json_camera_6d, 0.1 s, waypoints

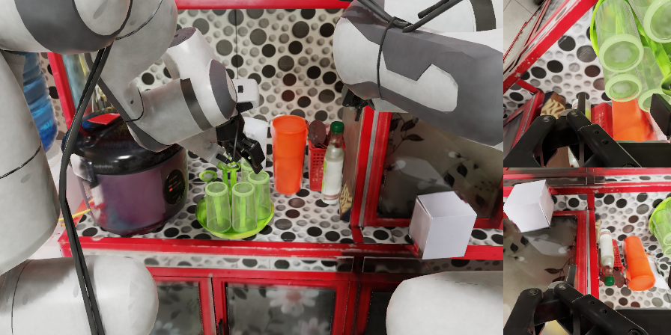R 213 -79 726, 4 47 88, -100 -4 6, 87. L -9 -9 1002, 33 61 72, -68 -38 63, 64. Camera 738, -2 -84 -54
{"right": {"position": [0.213, -0.079, 0.726], "rotation": [-0.063, 0.882, -0.467, -0.997, -0.037, 0.064], "gripper": 0.087}, "left": {"position": [-0.009, -0.009, 1.002], "rotation": [-0.657, 0.698, -0.285, -0.676, -0.378, 0.633], "gripper": 0.064}}

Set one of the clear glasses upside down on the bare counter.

{"right": {"position": [0.213, -0.079, 0.726], "rotation": [-0.063, 0.882, -0.467, -0.997, -0.037, 0.064], "gripper": 0.087}, "left": {"position": [-0.016, -0.012, 1.004], "rotation": [-0.670, 0.691, -0.271, -0.662, -0.392, 0.639], "gripper": 0.064}}
